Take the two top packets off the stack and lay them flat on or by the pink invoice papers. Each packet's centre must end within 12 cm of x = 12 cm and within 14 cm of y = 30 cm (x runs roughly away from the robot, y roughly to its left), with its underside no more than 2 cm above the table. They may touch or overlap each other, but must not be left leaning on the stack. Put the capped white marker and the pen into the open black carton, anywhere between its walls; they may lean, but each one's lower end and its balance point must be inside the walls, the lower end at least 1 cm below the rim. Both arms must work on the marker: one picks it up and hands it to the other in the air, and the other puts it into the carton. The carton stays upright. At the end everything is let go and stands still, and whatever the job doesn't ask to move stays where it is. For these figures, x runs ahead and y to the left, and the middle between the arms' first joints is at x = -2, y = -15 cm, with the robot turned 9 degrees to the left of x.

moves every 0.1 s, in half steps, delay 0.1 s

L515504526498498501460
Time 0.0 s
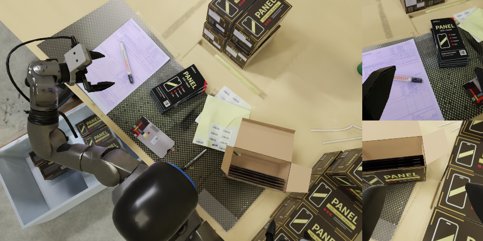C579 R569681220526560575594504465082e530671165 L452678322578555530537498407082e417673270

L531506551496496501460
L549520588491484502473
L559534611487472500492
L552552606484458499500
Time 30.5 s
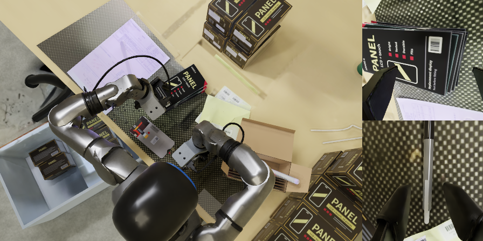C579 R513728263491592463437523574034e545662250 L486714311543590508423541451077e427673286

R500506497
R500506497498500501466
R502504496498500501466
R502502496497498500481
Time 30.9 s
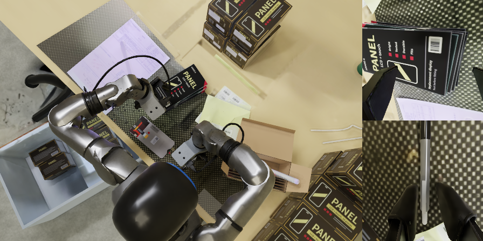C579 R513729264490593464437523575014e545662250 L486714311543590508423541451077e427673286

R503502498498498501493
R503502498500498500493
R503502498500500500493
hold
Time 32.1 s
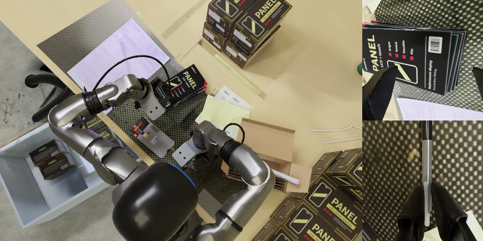C579 R513729264490592463437522575008e545663250 L486714311543590508423541451077e427673286

R498408527512498503493
R508382534523498510493
R531368537540496513493
R539370535550490513493
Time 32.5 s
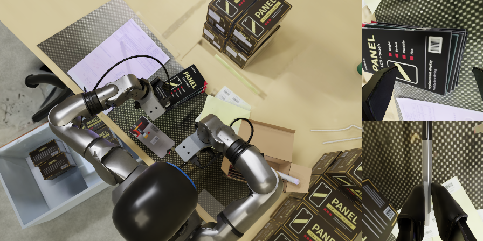C579 R517713269491596474438515577008e547653245 L486714311543590508423541451077e427673286

R551370534559486508493
R557374532562480503493
R561384527565478496493
R561392524566476491493
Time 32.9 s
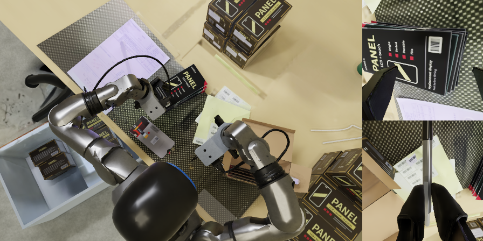C579 R529691275487599508435486575008e554645229 L486714311543590508423541451077e427673286

R558408517565474483493
R557420509563472477493
R553438500560470470493
R550454493557470467493
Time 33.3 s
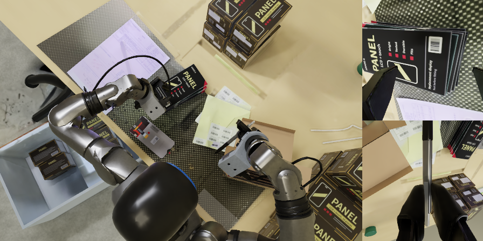C579 R541676277494590544424467556008e558645214 L486714311543590508423541451077e427673286

R545470483553470460493
R542480479552470456493
R533492477546470455493
R529500475541472454493
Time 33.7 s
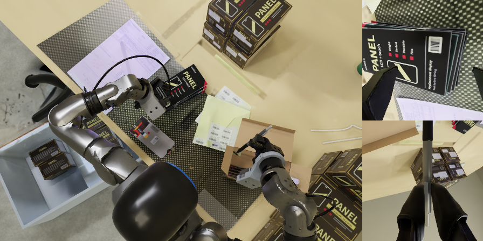C579 R551672274502571571411470533008e557649200 L486714311543590508423541451077e427673286

R523504477536476455493
R522506479535478456493
R514508482528482464493
R509510486521486472493
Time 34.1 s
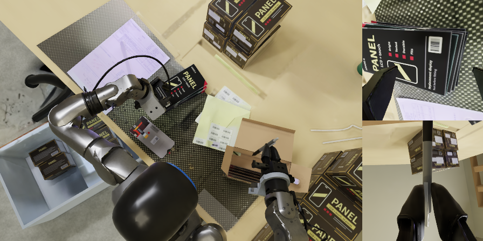C579 R556673269508554584403485519008e552653186 L486714311543590508423541451077e427673286

R502506496511490484493
R500502500504494492493
hold
hold
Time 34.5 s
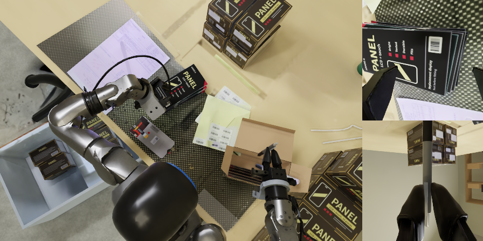C579 R557674267509545589401496512008e548654182 L486714311543590508423541451077e427673286

hold
hold
R499532498
R498562494
R493592490501500502493
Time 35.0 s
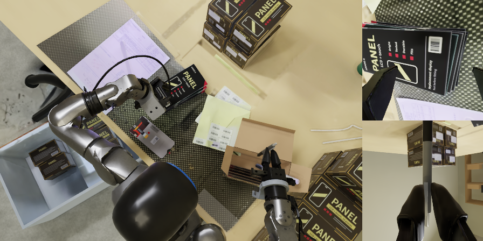C579 R557677267508546588401496512008e548654182 L486714311543590508423541451077e427673286

R490602490
R490586490
R490564493
R494546495
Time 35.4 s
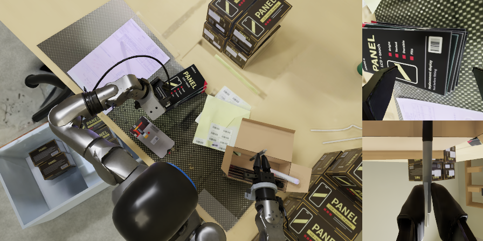C579 R556694265508546588401495511008e549654182 L486714311543590508423541451077e427673286

R494542495
R499524496503500500527
R500510497503500500527
R502500499502500499519
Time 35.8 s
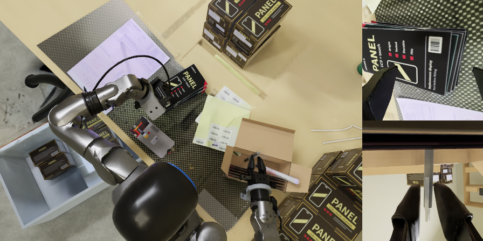C579 R555700264507545589401495510023e552656185 L486714311543590508423541451077e427673286

hold
R496502498
R497502500
hold
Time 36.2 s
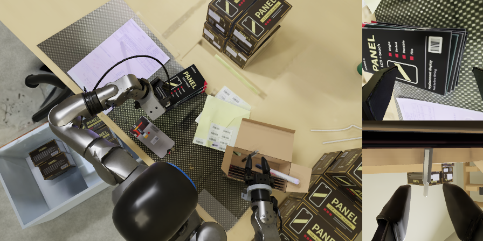C579 R555700264507544589401495510034e551656184 L486714311543590508423541451077e427673286

hold
hold
R498502497
R499502498
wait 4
R498478494
R499454488
R499436516495490504500
R501436547489480508500
R508448580483470510500
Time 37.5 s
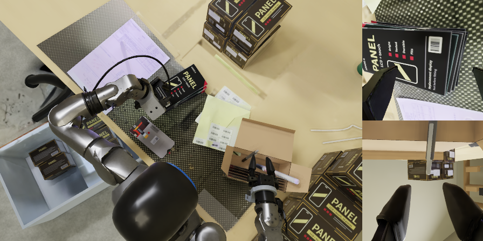C579 R556692265505546589400497507034e549654183 L486714311543590508423541451077e427673286

R523458593482470509500
R512466592483468508500
R506464581485470504500
R488470544491476502500
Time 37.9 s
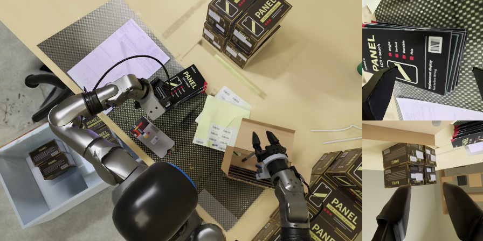C579 R555687282482556581402491485034e559655199 L486714311543590508423541451077e427673286

R478476514496482498500e507504525
R486482498500492497500e503506500
R490480503505496496500
R496480505508498497500
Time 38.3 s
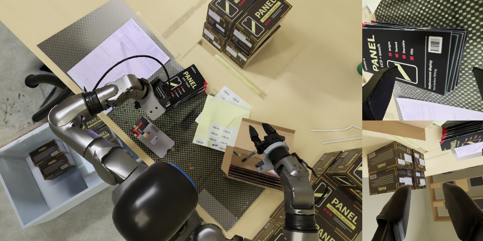C579 R552686285474560576404488476034e561655205 L486714311543590508423541451077e427673286

R499484506506498498500
R501484504506498498500
R501484504
R502484506
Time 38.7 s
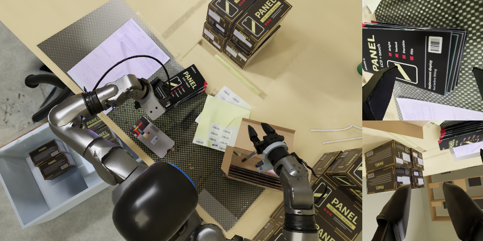C579 R552686285473560576404489475034e561655205 L486714311543590508423541451077e427673286

R502484506
R502484506
R502484506
R501484504
R502484506
R501486504
R501488504
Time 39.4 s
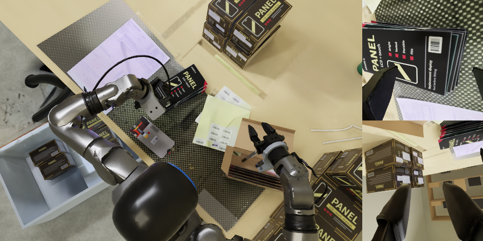C579 R552685285473559576404489474034e561655205 L486714311543590508423541451077e427673286

R501488504
R501488504
R501488504
R501488504
R500488503
R500492503
R500494503
R500496500
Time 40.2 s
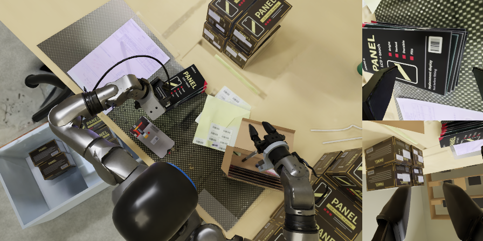C579 R552684285473558577404490474034e561655205 L486714311543590508423541451077e427673286

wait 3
L500502503
L498504507
L496506508
L496508508
L496508508
L496506508502500499500
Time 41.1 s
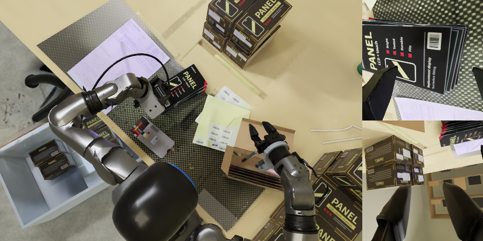C579 R552684285473558577404490474034e561655205 L485715312542590507423540450077e427673286

L496506508
L498508507
L500510503
L501512502
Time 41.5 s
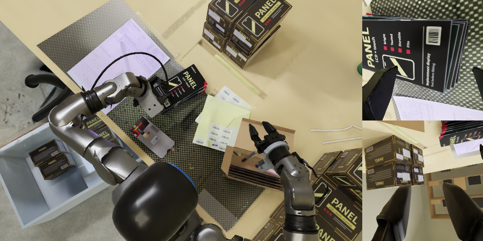C579 R552684285473558577404490474034e561655205 L484716313543590508424541450077e427673286

L500510500
L500510500
L500510500
L500512500
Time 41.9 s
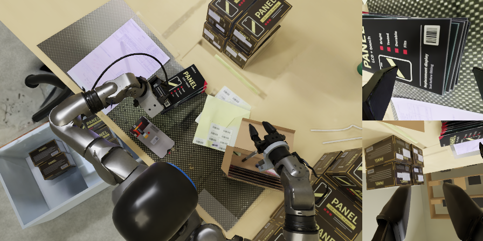C579 R552684285473558577404490474034e561655205 L484718314543590508424541450077e427674286

L503510500
L503510500
L500510500
L500512500
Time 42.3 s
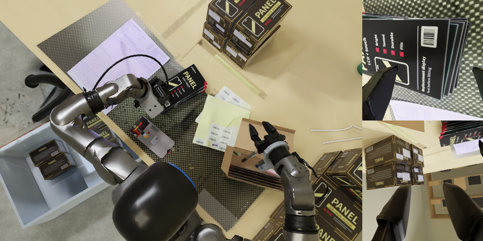C579 R552684285473558577404490474034e561655205 L484720314543590508424541450077e427674286

L500510500
L500510500
L500510500
L503508500
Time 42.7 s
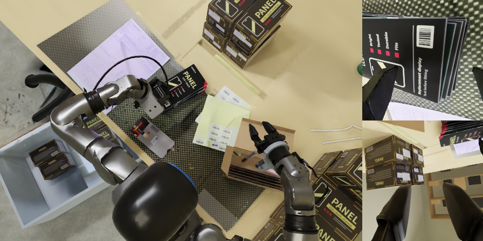C579 R552684285473558577404490474034e561655205 L484721314543590508424541450077e427674286

L503508500
L502510499
L500508500
L499510498
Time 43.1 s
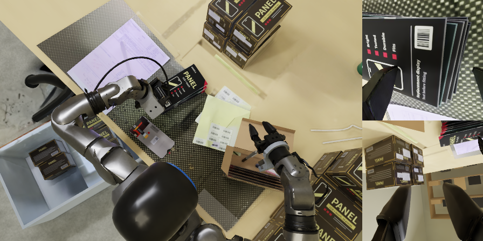C579 R552684285473558577404490474034e561655205 L484723314543590509424541450077e427675286

L499512498
L500500500500500500500
L500500500
hold
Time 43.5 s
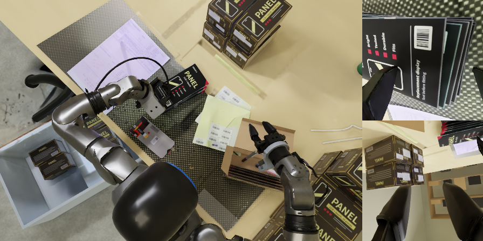C579 R552684285473558577404490474034e561655205 L485723314544589509424543451078e427675286

hold
L495508494499500498495
L491512492498500497495
L485510486501500492486
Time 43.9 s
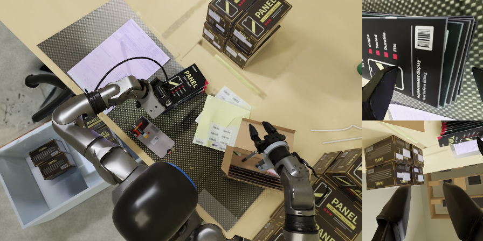C579 R552684285473558577404490474034e561655205 L485723315546588510425544450075e427676285

L478508484506502488488
L475506484510502487483
L478506484512502486488
L479506486515502484485
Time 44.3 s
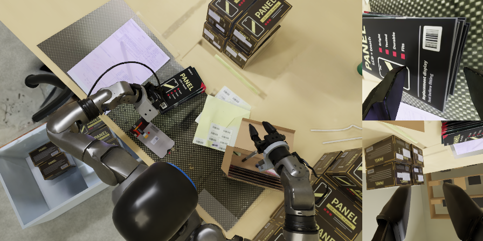C579 R552684285473558577404490474034e561655205 L483723313555583514431554452059e423678281

L482506486516502481490
L483506488517502480487
L483506488517502477491
L483506488519502476490
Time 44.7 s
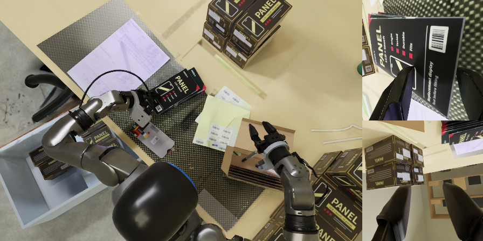C579 R552684285473558577404490474034e561655205 L481722312568570524442570459040e420682271

L484506489519502473494
L490506490514502485500
L493508490505502496500
L495508494
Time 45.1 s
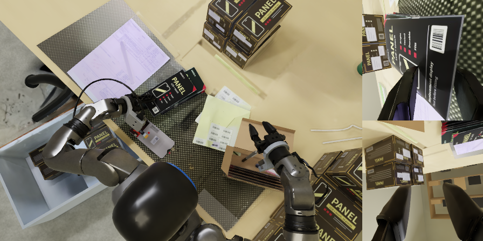C579 R552684285473558577404490474034e561655205 L479722311577556531453582467034e419685264

L495508494
L495508494
L495508494
L497508492
